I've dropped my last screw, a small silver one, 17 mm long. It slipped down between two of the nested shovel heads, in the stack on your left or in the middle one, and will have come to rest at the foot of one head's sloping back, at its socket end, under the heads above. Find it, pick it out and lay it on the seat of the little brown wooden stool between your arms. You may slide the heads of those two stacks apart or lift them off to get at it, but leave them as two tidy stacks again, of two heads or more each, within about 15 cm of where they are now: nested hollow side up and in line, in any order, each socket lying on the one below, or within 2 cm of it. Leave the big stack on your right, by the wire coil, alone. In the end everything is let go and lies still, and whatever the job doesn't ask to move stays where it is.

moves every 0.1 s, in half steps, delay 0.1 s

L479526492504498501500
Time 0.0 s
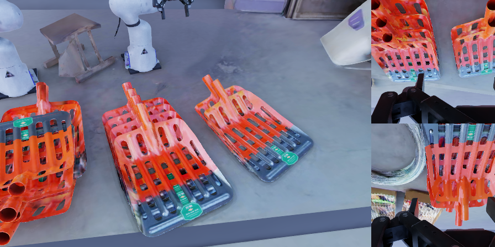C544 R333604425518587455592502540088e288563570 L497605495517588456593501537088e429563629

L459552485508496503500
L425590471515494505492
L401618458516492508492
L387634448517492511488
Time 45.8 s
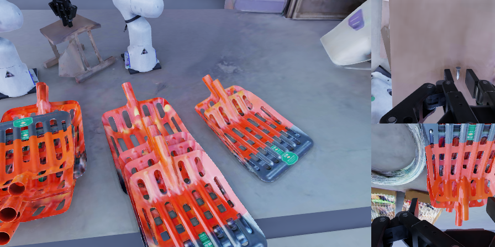C544 R333604425518587455592502540088e288563570 L374639551500600500593500462023e465557626

L503466497
L503432497
L532420454500488500500
L562420412500476500500
L593444368501464498500
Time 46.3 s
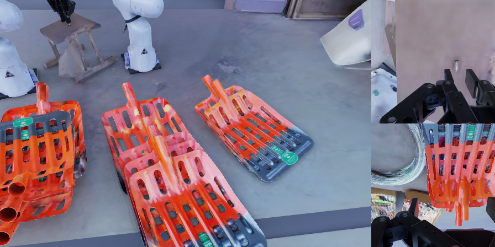C544 R333604425518587455592502540088e288563570 L374632548499600501593501463023e465556626

L612468345501456498500
L626484341501456496500
L633494346504456495500
L637500352504458495500
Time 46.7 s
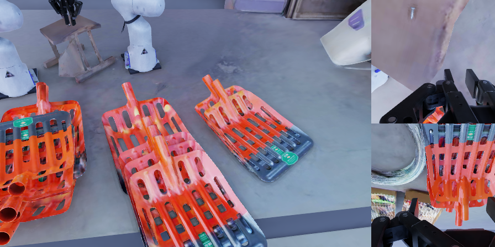C544 R333604425518587455592502540088e288563570 L389626526498600500599502484023e457555625

L639504357505458498500
L640512359505460498500
L642518360507462498500
L639528359507466498510
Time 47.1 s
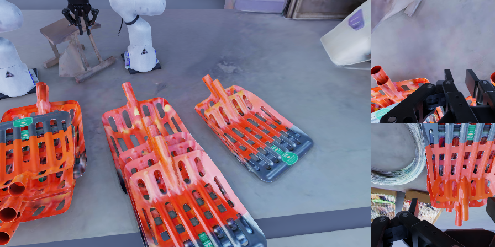C544 R333604425518587455592502540088e288563570 L410627505498600499600502506023e448549618

L635534356507468498510
L630544353507472498517
L627552350509474499508
L623560349509476499516
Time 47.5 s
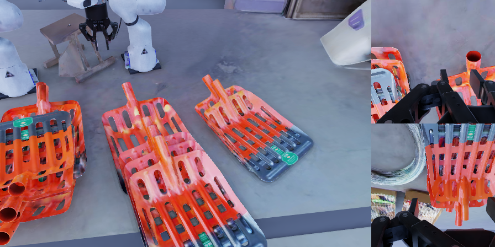C544 R333604425518587455592502540088e288563570 L430632484499600499597502523038e442541602

L622564346509478499509
L622568344508478501517
L622570344508478501510
L620572346506478500517
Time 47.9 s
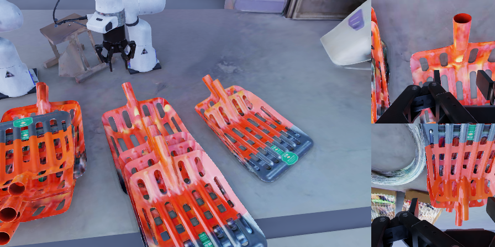C544 R333604425518587455592502540088e288563570 L448642464498600500594501534055e445535576

L617574349507478498508
L604582359505482498510
L593588368504484499500
L571586392504488499500
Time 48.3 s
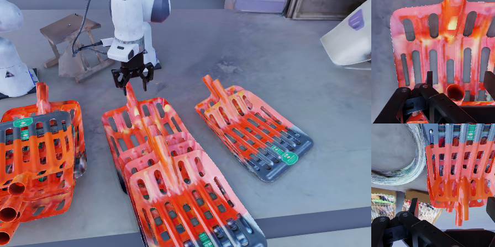C544 R333604425518587455592502540088e288563570 L464653444498600502591501542070e453537551

L555580412504492499500
L538550442503494497500
L526524465
L519502483
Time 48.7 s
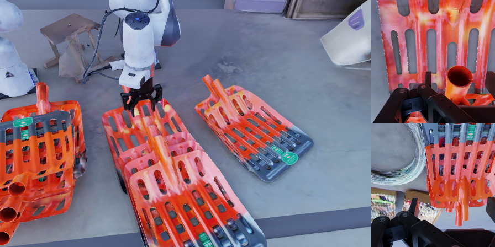C544 R333604425518587455592502540088e288563570 L470665432496600503589502545071e460544535

L516490491
L516490497
L515492499
L513494500
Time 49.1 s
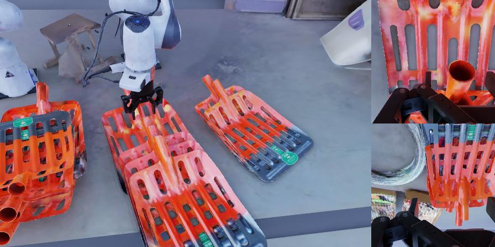C544 R333604425518587455592502540088e288563570 L471666430497600503589501545071e460545534

L509496503
L507496505
L502498505
L501498503
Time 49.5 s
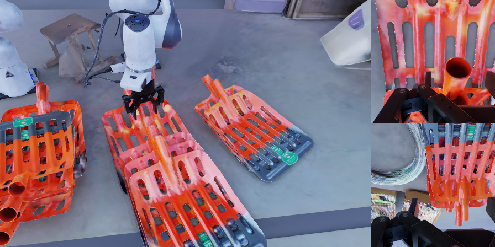C544 R333604425518587455592502540088e288563570 L472665430498600503589500546071e461545534

hold
hold
hold
L501516498
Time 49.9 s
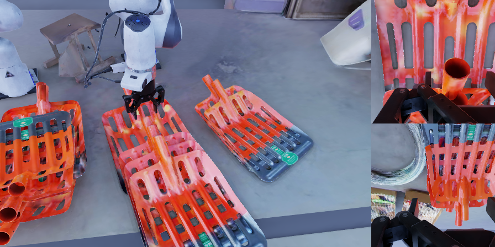C544 R333604425518587455592502540088e288563570 L472665430499600503589500546071e461545533

L504532495
L505558493
L504580489
L502584488
L502580490
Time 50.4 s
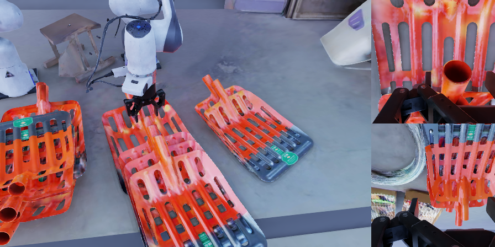C544 R333604425518587455592502540088e288563570 L473672430499600504589499546071e462547530

L499556491497502501460
L498532493496502501460
L498516493496502501460
L500510494496502499460
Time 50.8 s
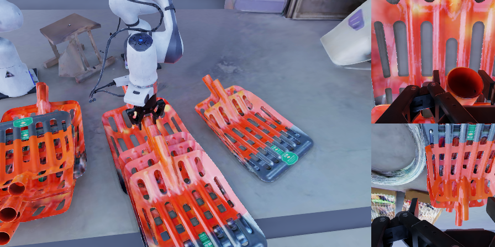C544 R333604425518587455592502540088e288563570 L473678430498600505589499546045e463549527

L499510496496502499463
L499510496496502499472
L499510496496502499472
L501512496496502499472
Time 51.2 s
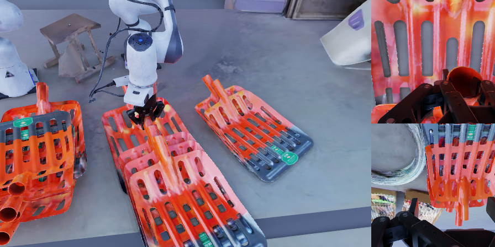C544 R333604425518587455592502540088e288563570 L473678430498600505589500546028e463549527

L499492497
L497472501
L487464523
L477456545
L465456572
L454460603
L441464627
L434464642
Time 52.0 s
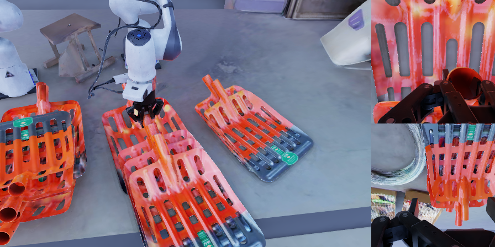C544 R333604425518587455592502540088e288563570 L472676433500600501589500545028e461546532

L439466622506498502490
L438466624505498504490
L437466620503496503490
L433468627503496503490
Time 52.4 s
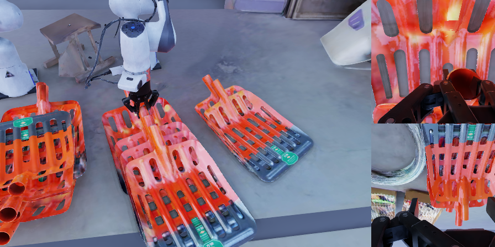C544 R333604425518587455592502540088e288563570 L467676444500600502590499544028e458542539

L429470636503496503490
L427472642505498504490
L425474647505498504490
L500500500500500500490
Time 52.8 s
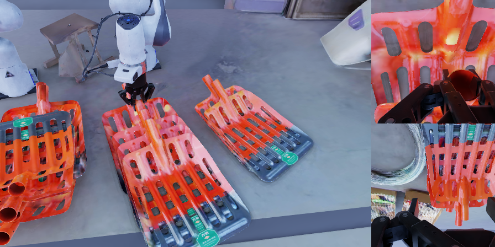C544 R333604425518587455592502540088e288563570 L463675452500600501590499544028e455539546

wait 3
L499492502
L498484506504498501490
L486478527
L474474548505498504490
L460474575507498505490
L446474602507498505490
L439476616509496505490
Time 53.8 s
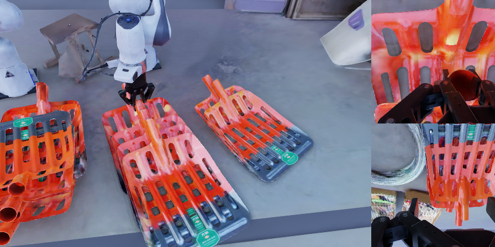C544 R333604425518587455592502540088e288563570 L463675452500600500590500545028e455539547

L433476633509498505490
L431478637508498503490
L434480634508498503490
L439482622506498502490
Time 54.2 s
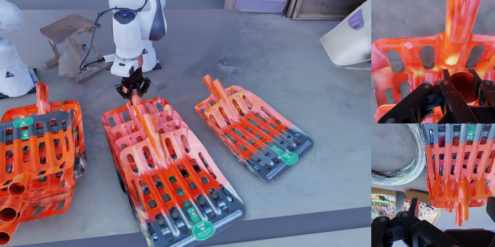C544 R333604425518587455592502540088e288563570 L458674461500600501589500545028e452537552

L500500500500500500490
hold
L501498496
L501498496
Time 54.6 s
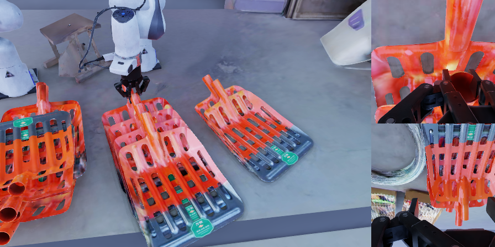C544 R333604425518587455592502540088e288563570 L457674462500600501589500545028e451536554

L500492500
L499486502
L488482521502498501490
L479478541
L469478561503498503490
L462478576
L455478588505498504490
L454480592505498504490
L456480592
L457482589
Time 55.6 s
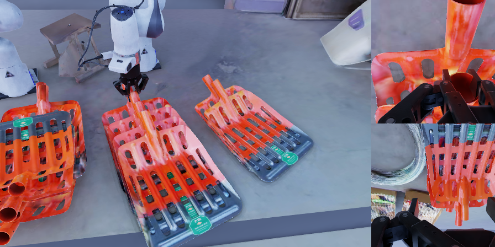C544 R333604425518587455592502540088e288563570 L456674465500600502589500545028e450536557

L500500500500500500490
hold
hold
hold
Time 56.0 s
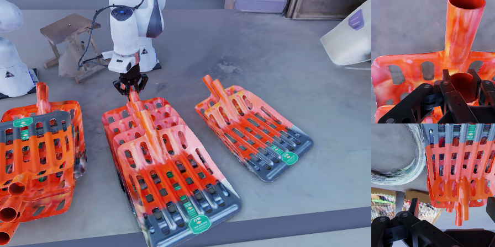C544 R333604425518587455592502540088e288563570 L455674466500600502589500545028e450536557

L500492500
L499484502
L490482522502500501490
L483478536
L481478540
L476478549
L470478559503498503490
L470478559
L467478569
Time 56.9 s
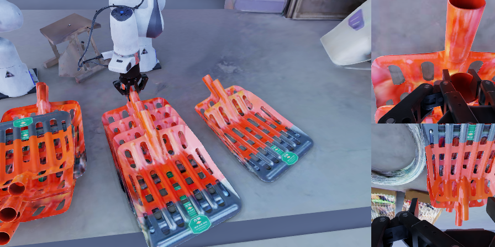C544 R333604425518587455592502540088e288563570 L455674466500600502589500545028e450536557

L464480574
L461482577
L462482576
L468486565
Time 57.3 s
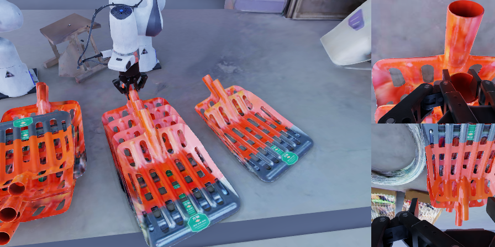C544 R333604425518587455592502540088e288563570 L454674468499600502589500545028e449536559

L473488552
L476490542
L477490541
L477490541
L477490541
L477490541
L477490541
L477490541
L477490541
L477490541
L477490541
L477490541
L477490541
L477490541
L477490541
L477490541
L500500500500500500490
hold
hold
hold
L499492502
L498486506
L490484516
L484482526502500501490
L481482534
L478480537
L476480542
L472480547
L471480551
L472484547
L476488542
L477488541
L477488541
L477488541
L477488541
L477488541
L477488541
L477488541
L477488541
L477488541
L477488541
L477488541
L477488541
L477488541
L477488541
L500500500500500500490
hold
hold
hold
L499494502
L498486506
L489484517
L484482526
L481482534502500501490
L478480537
L476480542
L472480547
L471480551
L474484548
L476488542
L477490541
L477490541
L477488541
L477488541
L477488541
L477488541
L477490541
L477488541
L477488541
L477490541
L477490541
L477490541
L477488541
L477488541
L500500500500500500490
hold
hold
hold
L499494502
L498488506
L489486517
L484484526502500501490
L481482534
L477482539
L475482544
L471482549
L471482551503500503490
L472484547
L476488542
L477490541
L477490541
L477490541
L477490541
L477490541
L477490541
L477490541
L477490541
L477490541
L477490541
L477490541
L477490541
L477490541
L477490541
L500500500500500500490
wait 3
L490500516
L480500531
L480500531
L480500531502500501490
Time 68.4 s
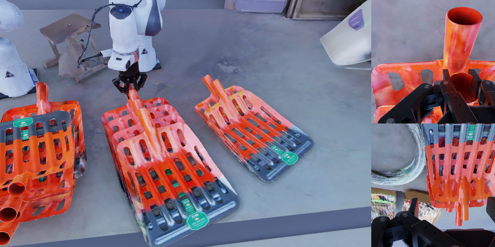C544 R333604425518587455592502540088e288563570 L454674469500600502589499545028e449535560

L483512528
L485526524503498503490
L485526524503498503540
L485522524503498503540
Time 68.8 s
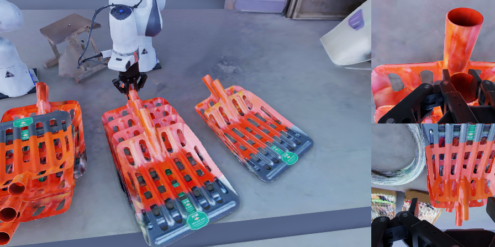C544 R333604425518587455592502540088e288563570 L454675470499600502589500545028e449536559

L486514521504498501540
L488508517502498501533
L488508517501500503521
L488508515501500503509
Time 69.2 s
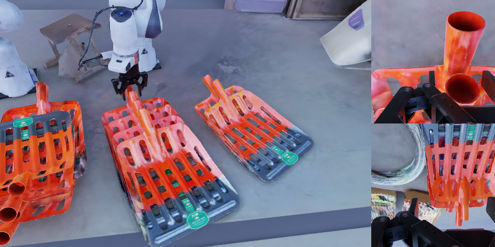C544 R333604425518587455592502540088e288563570 L453677471499600503589499545071e449536558

L489506513
L492504510
L494500504
hold
